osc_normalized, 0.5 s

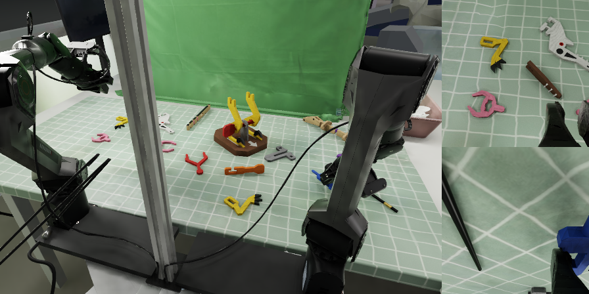R 291 -314 33, 37 35 -86, -72 69 -3, 23. L 275 369 229, 75 8 -66, 10 -99 0, 19. Camera -390 -207 531, 81 25 -54, 29 -96 0

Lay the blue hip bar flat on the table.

[-0.001, 0.001, 0.003, 0.000, 0.000, 0.000, 1.00, -0.006, 0.009, -0.001, 0.000, 0.000, 0.010, 0.59]
